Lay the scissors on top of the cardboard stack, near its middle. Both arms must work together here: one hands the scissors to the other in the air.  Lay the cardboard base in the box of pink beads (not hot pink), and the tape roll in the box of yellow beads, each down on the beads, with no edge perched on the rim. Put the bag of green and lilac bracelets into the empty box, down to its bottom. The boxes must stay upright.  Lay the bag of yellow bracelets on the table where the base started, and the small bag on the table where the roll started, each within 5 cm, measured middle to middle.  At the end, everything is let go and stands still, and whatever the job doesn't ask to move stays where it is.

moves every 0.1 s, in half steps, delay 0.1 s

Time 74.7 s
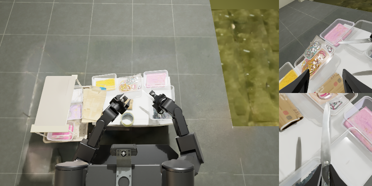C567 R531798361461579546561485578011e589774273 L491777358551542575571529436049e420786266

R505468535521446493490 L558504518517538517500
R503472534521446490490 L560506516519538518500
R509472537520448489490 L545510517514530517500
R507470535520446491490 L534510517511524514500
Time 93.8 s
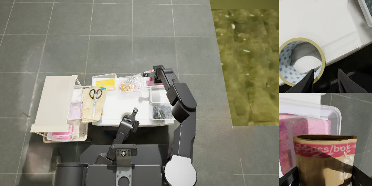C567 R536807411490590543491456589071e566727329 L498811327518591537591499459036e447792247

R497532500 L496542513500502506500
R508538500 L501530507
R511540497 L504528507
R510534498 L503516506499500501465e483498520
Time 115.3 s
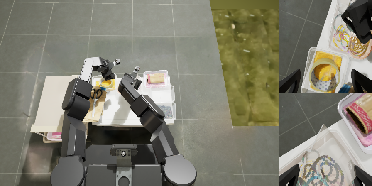C567 R498807398518588544587507452077e530747322 L463789403531594515536503407076e422726329

hold
R497500500500500500508
hold
hold
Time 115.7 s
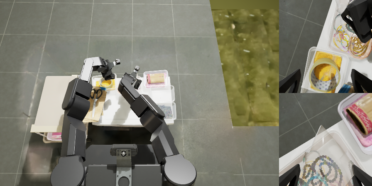C567 R498806399518588544587507452075e530746322 L463789403531594515536503407076e422726329

R503502500500500500508
hold
hold
R497502497500500500508
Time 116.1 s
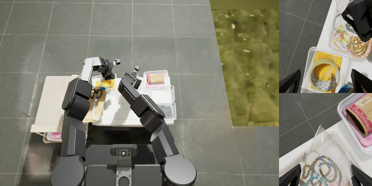C567 R498806399518588544587507452073e530746323 L463789403531594515536503407076e422726329

hold
R499502499500500500522
R500502500500500500523
R501502499500500500514
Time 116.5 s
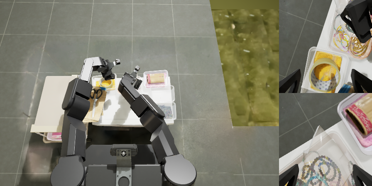C567 R498806399518588544587507452086e530746323 L463789403531594515536503407076e422726329

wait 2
R496500499
hold
R493494496500486500507
R489486494500472500507
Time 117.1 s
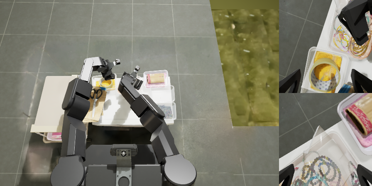C567 R497806399517588544588507453094e531746323 L463789403531594515536503407076e422726329

R493484496501468499505
R503488494503470497500
R500506494503482497500
R499524493501492499500
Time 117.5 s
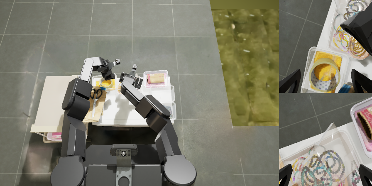C567 R495803398508588547595507470099e538747323 L463789403531594515536503407076e422726329

R500528492
R507520493
R504510496
R500506497
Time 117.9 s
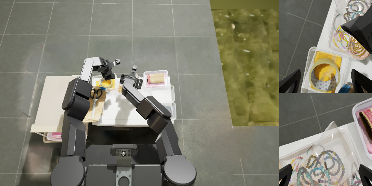C567 R496805398508588548596507473099e539748322 L463789403531594515536503407076e422726329

R501506496
R501506496
R500506497
R501506499
R500504497
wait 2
